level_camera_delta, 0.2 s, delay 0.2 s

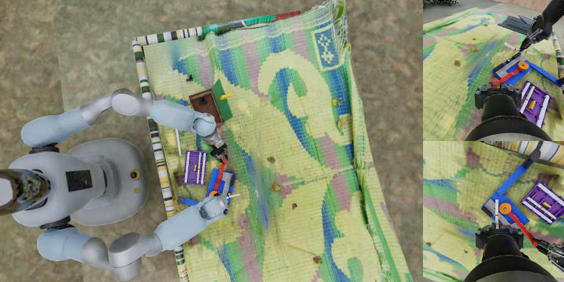R 65 1316 -178, 22 98 -1, -49 12 87, 10. L 72 1356 17, 34 76 -55, -81 -6 -59, 24. Camera 1429, 0 100 9, 100 0 0

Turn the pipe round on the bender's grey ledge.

R499517496490451506490 L500501503501499500488
